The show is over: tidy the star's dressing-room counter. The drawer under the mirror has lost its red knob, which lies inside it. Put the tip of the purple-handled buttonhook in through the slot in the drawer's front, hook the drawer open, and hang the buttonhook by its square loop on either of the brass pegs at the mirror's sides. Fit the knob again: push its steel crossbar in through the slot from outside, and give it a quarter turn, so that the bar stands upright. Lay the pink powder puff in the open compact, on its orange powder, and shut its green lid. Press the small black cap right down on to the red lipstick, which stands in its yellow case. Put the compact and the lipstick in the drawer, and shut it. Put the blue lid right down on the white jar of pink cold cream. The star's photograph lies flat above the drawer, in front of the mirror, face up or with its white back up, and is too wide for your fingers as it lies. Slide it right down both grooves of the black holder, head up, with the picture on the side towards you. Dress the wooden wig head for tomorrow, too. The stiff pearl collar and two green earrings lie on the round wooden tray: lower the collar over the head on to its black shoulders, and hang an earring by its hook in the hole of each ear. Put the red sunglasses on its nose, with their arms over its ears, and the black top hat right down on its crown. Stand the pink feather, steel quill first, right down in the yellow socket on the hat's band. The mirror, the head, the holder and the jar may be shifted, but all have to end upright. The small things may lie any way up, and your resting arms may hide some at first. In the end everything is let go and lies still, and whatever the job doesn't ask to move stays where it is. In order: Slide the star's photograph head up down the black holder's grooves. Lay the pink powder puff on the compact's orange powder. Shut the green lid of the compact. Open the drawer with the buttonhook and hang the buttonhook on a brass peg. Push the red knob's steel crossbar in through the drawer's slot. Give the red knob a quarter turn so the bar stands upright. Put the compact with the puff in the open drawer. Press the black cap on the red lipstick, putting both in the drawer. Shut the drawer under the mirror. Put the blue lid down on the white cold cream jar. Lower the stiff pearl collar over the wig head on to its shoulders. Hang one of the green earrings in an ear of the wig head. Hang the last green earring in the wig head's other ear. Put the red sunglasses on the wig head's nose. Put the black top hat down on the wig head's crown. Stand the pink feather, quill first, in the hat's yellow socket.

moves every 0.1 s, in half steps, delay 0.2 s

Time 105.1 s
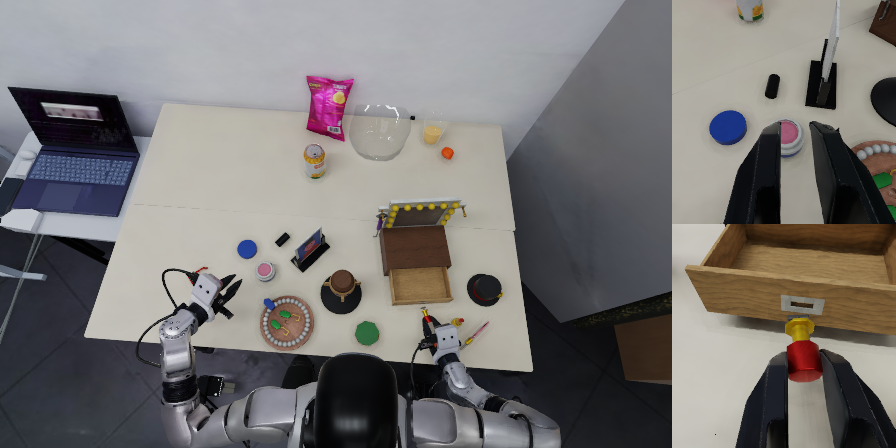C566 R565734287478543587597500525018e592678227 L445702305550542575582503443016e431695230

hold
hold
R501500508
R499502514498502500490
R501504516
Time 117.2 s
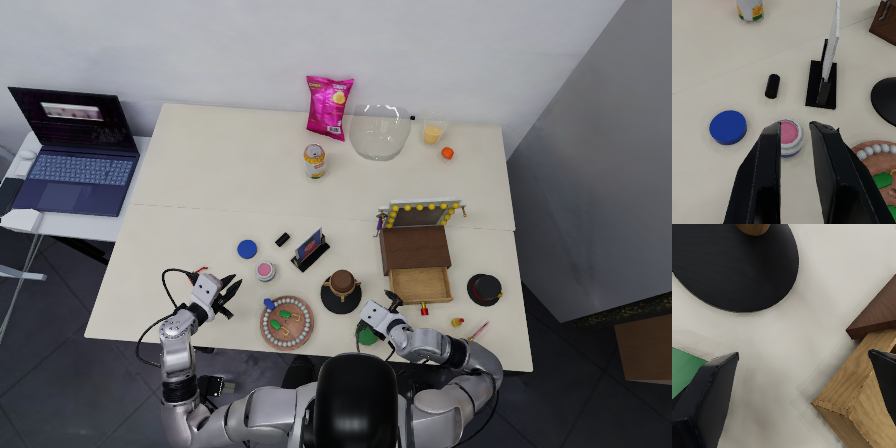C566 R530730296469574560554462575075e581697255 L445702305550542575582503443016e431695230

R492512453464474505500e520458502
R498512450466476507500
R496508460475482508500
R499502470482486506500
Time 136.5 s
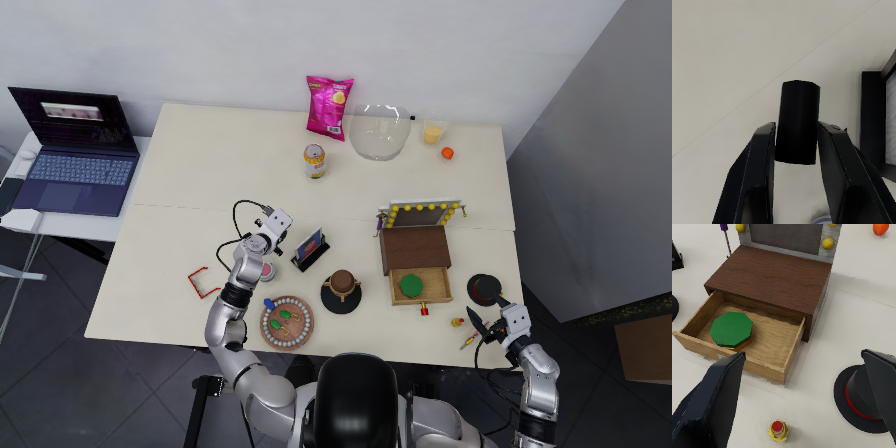C566 R589703292462543582590500543067e587685211 L469714344528570566573528438022e444689274

L535450491521532528490
L535454489521532528490
L541456488521534528490
L543458486521534528490
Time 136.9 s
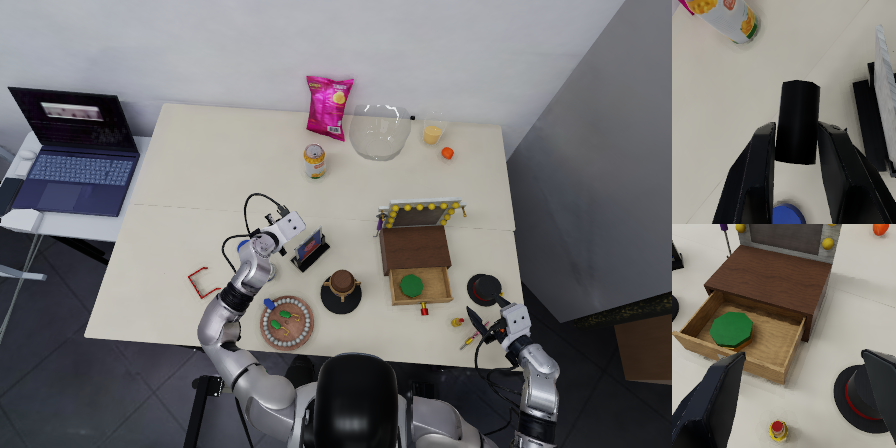C566 R589703292462543582590500543067e587685211 L475705341530567568554547430022e442684274

L543462486520534526490
L543468484520532526490
L545470482520532526490
L546472480520534526490
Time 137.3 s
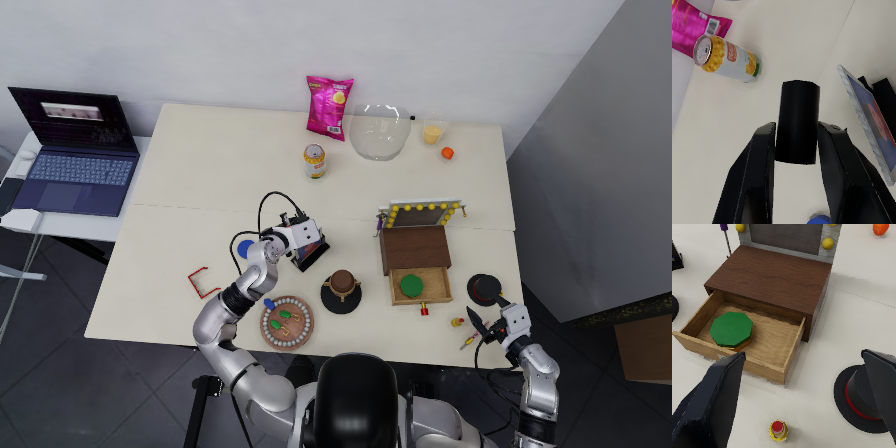C566 R589703292462543582590500543067e587685211 L483698338535563569530562428022e442680274

L546476478520534526490
L548480478520534526490
L548484476520534524490
L546486474520534524490
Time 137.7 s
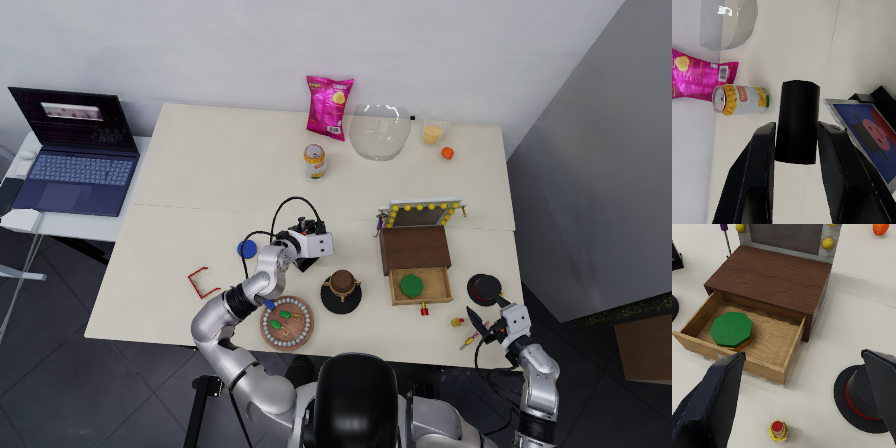C566 R589703292462543582590500543067e587685211 L492693334541561567505573431022e442677275

L546490472520534524490
L546490470520534524490
L546496470520534524490
L545500468520534524490
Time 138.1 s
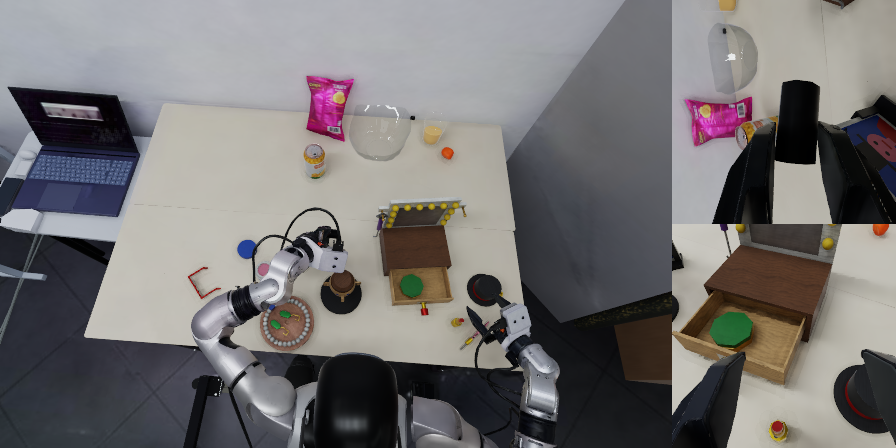C566 R589703292462543582590500543067e587685211 L501691328547560564480578441022e443674276

L545504466520534524490
L545506464520534524490
L543512464520534522490
L543516464520534522490
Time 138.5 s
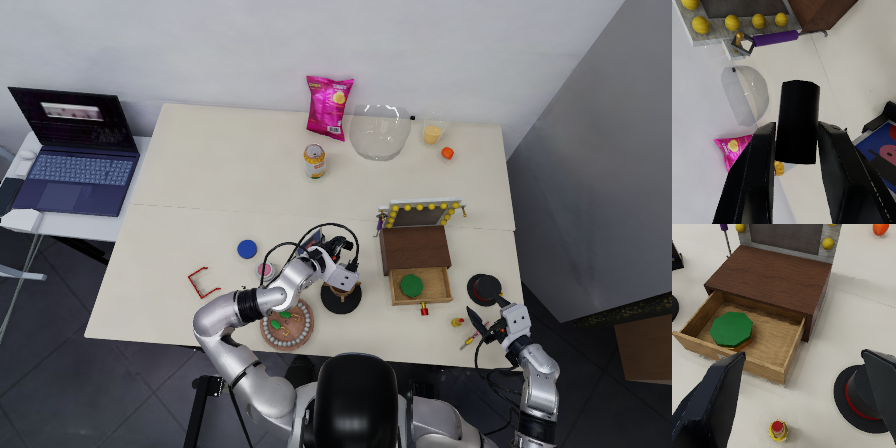C566 R589703292462543582590500543067e587685211 L508691321552561560457579457022e444673277

L541518464520534522490
L541520462522534524490
L535524463522534524490
L535528463522534524490
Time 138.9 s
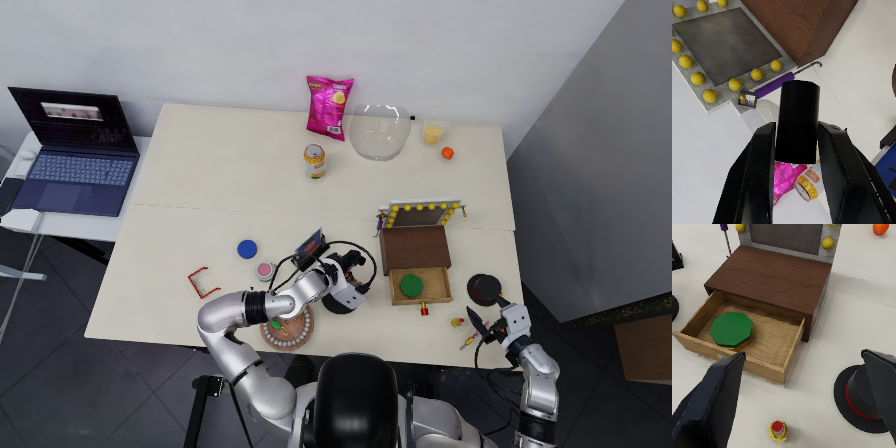C566 R589703292462543582590500543067e587685211 L515694314557562554439576477022e446672278

L531532463522534524490
L531534463524534522490
L527538465524534522490
L527540465524534522490
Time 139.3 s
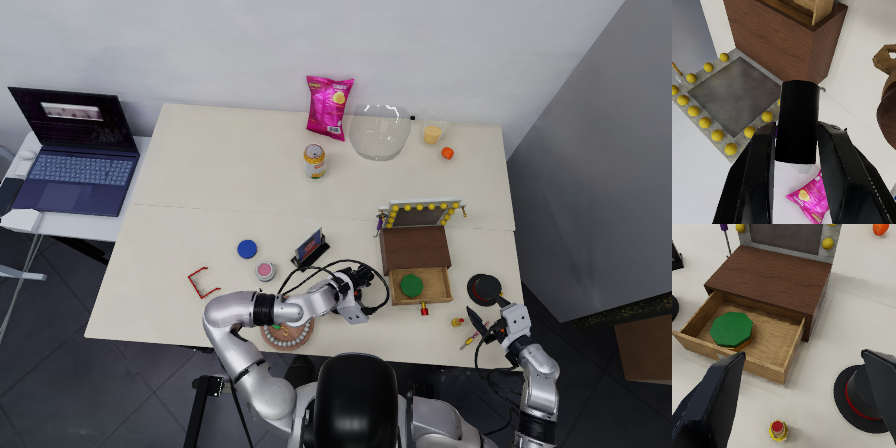C566 R589703292462543582590500543067e587685211 L521699306559564549426567501022e449672280

L525544468526534524490
L523546468526532524490
L520550472528532524490
L518552474528532522490
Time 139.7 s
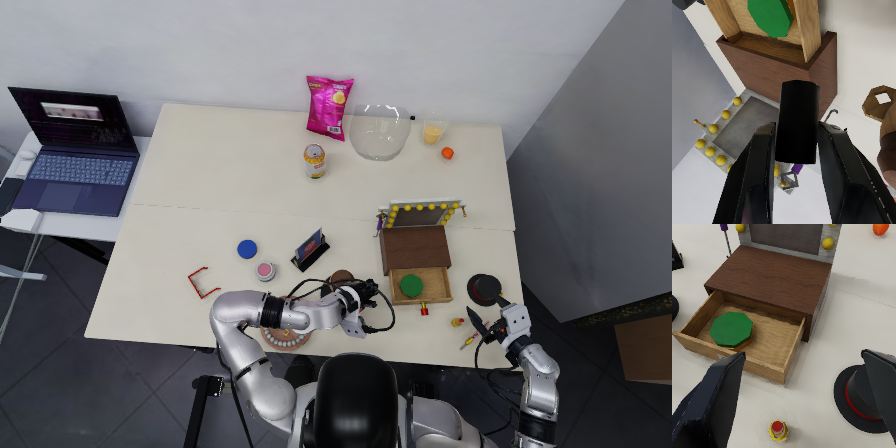C566 R589703292462543582590500543067e587685211 L524707299560566545420555525022e452674282

L514556477530532521490
L514562479530530521490
L511568485532528521490
L511568491530526519490
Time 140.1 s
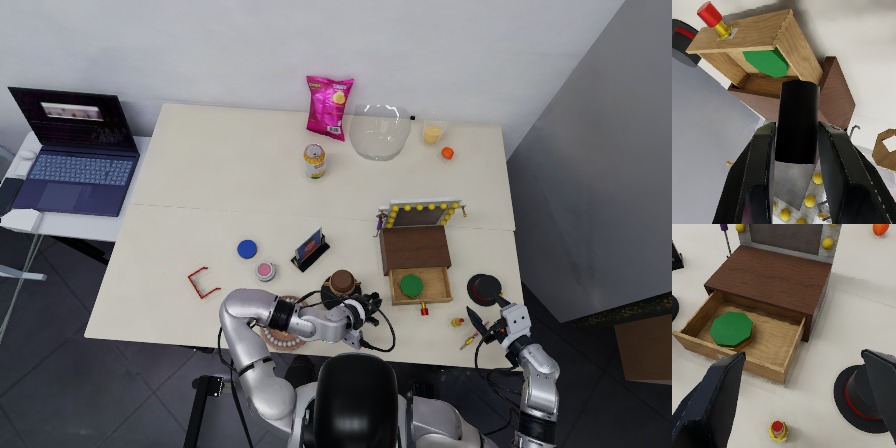C566 R589703292462543582590500543067e587685211 L527716294560567543422538549022e456677284

L506550497523518514490
L504542502517514509490
L504538504512510505490
L506538503512510505490
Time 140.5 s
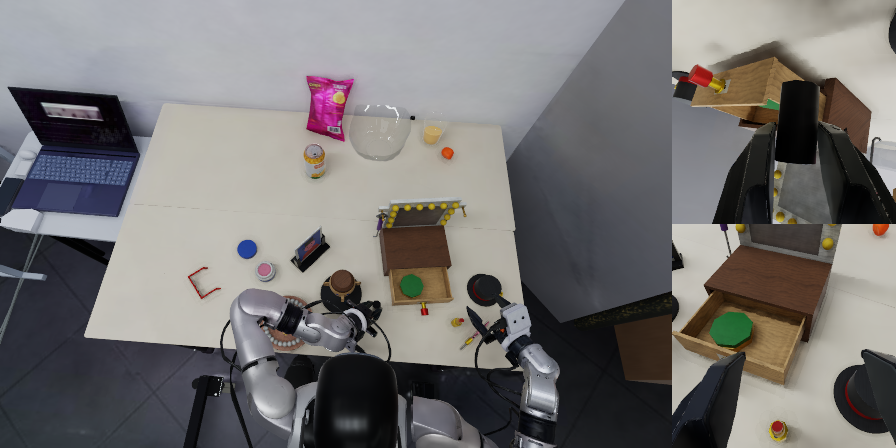C566 R589703292462543582590500543067e587685211 L528726292559567545427522564022e460682285

L506530501510508505490
L504524502508506503490
L506522499506506501490
L506520501506504501490
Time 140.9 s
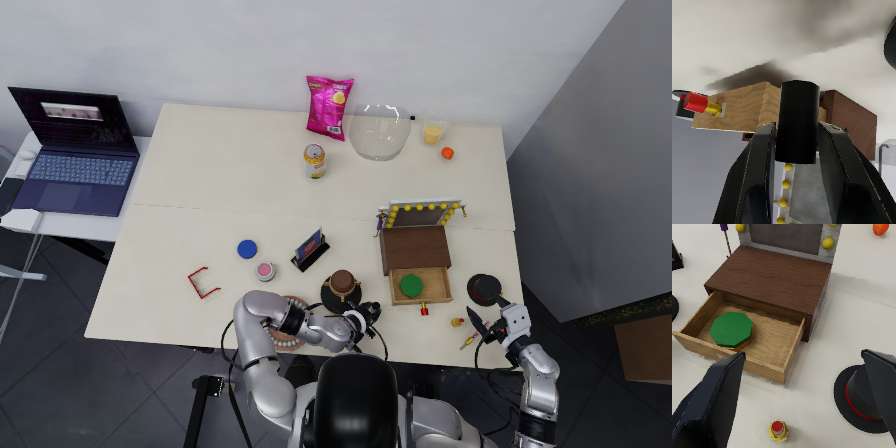C566 R589703292462543582590500543067e587685211 L528731293559566546429515569022e461685285

L506520499506506501490
L504520500506504501490
L504516500506504501490
L506508497
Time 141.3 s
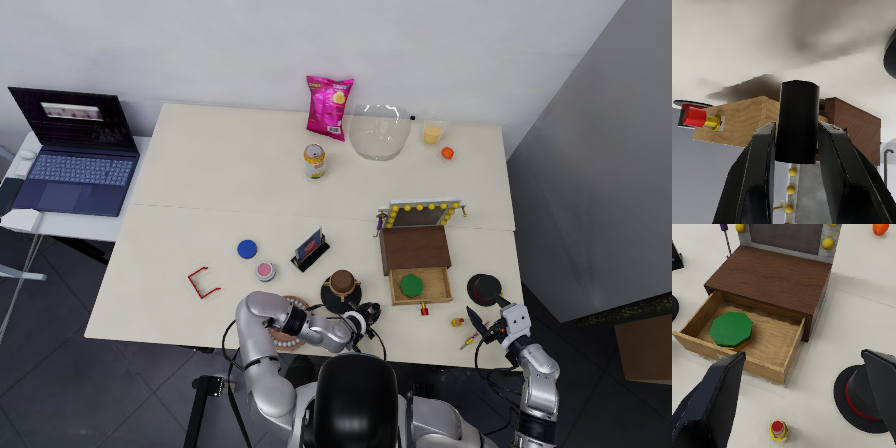C566 R589703292462543582590500543067e587685211 L528734293559566546431512571022e462686285

L504504500
L504504498
L504504498
L504502498
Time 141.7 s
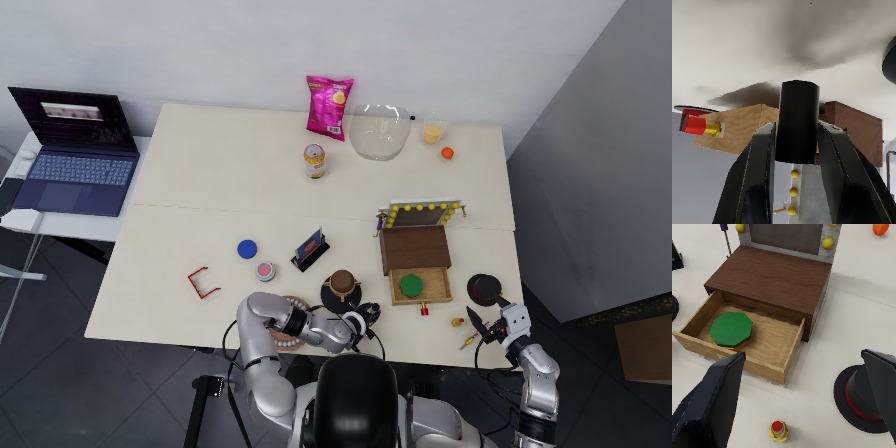C566 R589703292462543582590500543067e587685211 L528735293559566547432510572022e462687284

L504502498
hold
hold
hold
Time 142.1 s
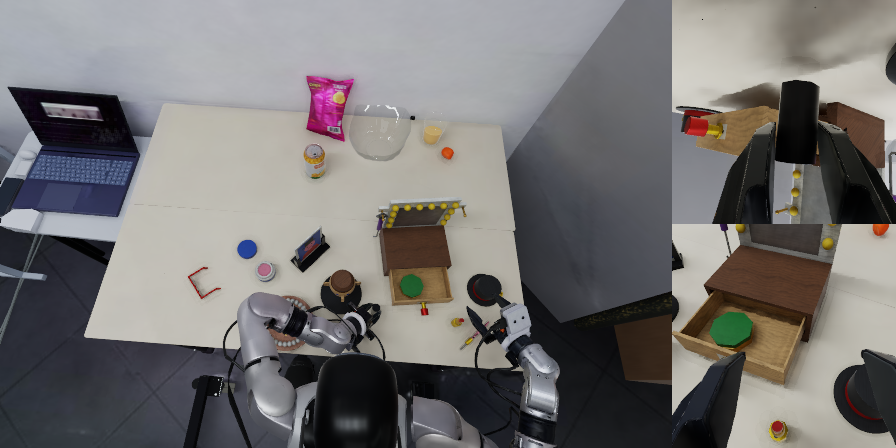C566 R589703292462543582590500543067e587685211 L529736293560565547432510573022e462688284

hold
L502506500
L502512502
L502518502498500502490
L500518502
